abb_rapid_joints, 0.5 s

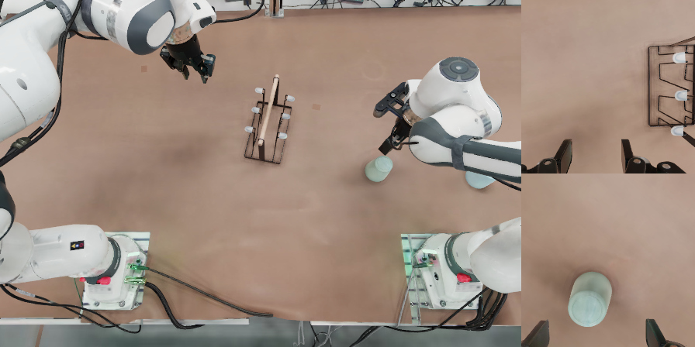R joints 27 -22 1 -157 0 134 -11, 320 -347 174, -3 -2 -100, 65 -76 0, 84. L joints 9 -1 -40 -113 -2 112 -18, 465 224 319, 0 0 -100, -23 -97 0, 46. Camera -42 32 1050, 30 2 -95, -1 -100 -3
T_ROB_R: MoveAbsJ [27.3,-22.4,1.5,-157.5,-0.2,134.2,-11.4], vmax, fine, tool0;
T_ROB_R: g_MoveTo 84.4;
T_ROB_L: MoveAbsJ [8.9,-1.4,-40.5,-112.7,-2.1,112.5,-18.0], vmax, fine, tool0;
T_ROB_L: g_MoveTo 46.4;

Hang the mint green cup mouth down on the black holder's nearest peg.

T_ROB_R: MoveAbsJ [31.4,-29.5,1.1,-168.3,-0.3,140.0,-14.0], vmax, fine, tool0;
T_ROB_R: g_MoveTo 84.3;
T_ROB_L: MoveAbsJ [8.9,-1.4,-40.5,-112.6,-2.1,112.3,-18.0], vmax, fine, tool0;
T_ROB_L: g_MoveTo 46.3;
